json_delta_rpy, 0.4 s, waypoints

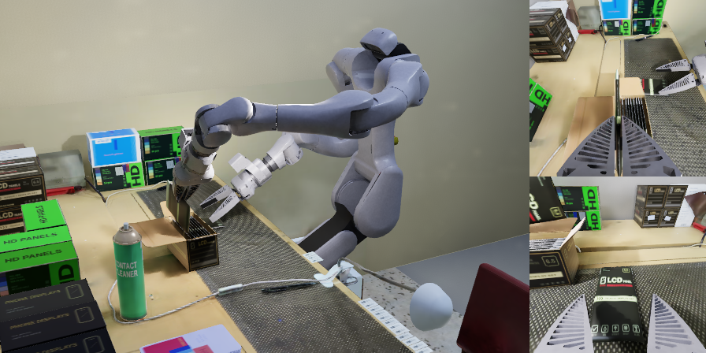R 511 -138 47, 83 0 -56, 1 -100 0, 105. L 645 94 204, 12 -63 -77, -99 -13 -5, 8. Camera 950 1628 829, -32 -88 -34, -94 34 0

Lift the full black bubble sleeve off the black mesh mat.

{"right": {"position": {"x": -1.6, "y": 4.8, "z": -10.7}, "rotation": {"roll": 0.2, "pitch": 0.1, "yaw": 0.4}, "grip": 0.88}, "left": {"position": {"x": -0.7, "y": 0.0, "z": -2.5}, "rotation": {"roll": 0.0, "pitch": 0.2, "yaw": 0.0}, "grip": 0.02}}
